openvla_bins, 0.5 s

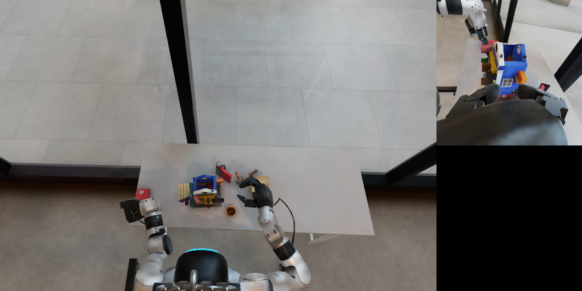R 83 167 963, -88 -4 48, 18 -95 24, 24, tips -20 72 129, -21 101 123, -51 43 53. L -324 235 1083, -2 -6 100, -100 1 -2, 71, tips 22 36 128, 21 114 127, 47 33 51. Camera 1110, 2 -45 -89

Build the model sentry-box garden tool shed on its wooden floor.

128 128 128 128 128 128 76 128 128 128 128 128 128 128 128 128 128 127 137 128 128 127 200 128 128 128 128 128 128 128 128 128
